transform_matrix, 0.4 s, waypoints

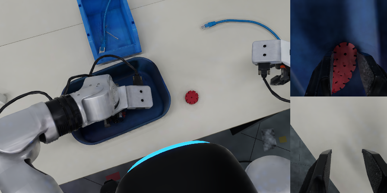R 212 -339 70, 3 9 -100, 89 -45 -1, 41. L 254 33 18, -3 -12 -99, -98 19 1, 30. Camera 75 26 693, 28 -10 -96, -32 -95 0
right matrix: 0.449 0.893 0.032 0.212 0.888 -0.450 0.091 -0.339 0.096 -0.013 -0.995 0.070; gripper: 0.041
left matrix: -0.190 -0.981 -0.032 0.254 -0.974 0.193 -0.116 0.033 0.120 0.009 -0.993 0.018; gripper: 0.030

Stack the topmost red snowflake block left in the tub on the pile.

right matrix: 0.449 0.893 0.034 0.212 0.889 -0.450 0.091 -0.339 0.097 -0.011 -0.995 0.070; gripper: 0.040
left matrix: -0.077 -0.997 -0.022 0.243 -0.979 0.080 -0.190 -0.081 0.191 0.007 -0.982 0.099; gripper: 0.025
